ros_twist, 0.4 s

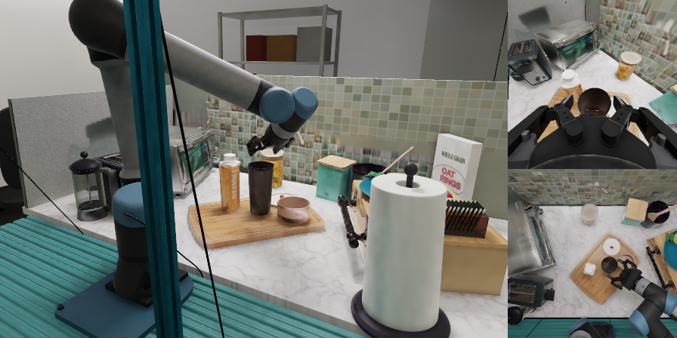R 462 -70 240, 43 63 -64, 82 -57 -1, 80. Camera -510 -578 527, 83 46 -30, 49 -87 0

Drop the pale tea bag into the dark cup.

twist: {linear: {x: -0.024, y: -0.035, z: 0.107}, angular: {x: 0.00, y: 0.00, z: 0.00}}
gripper: {position: 0.081}
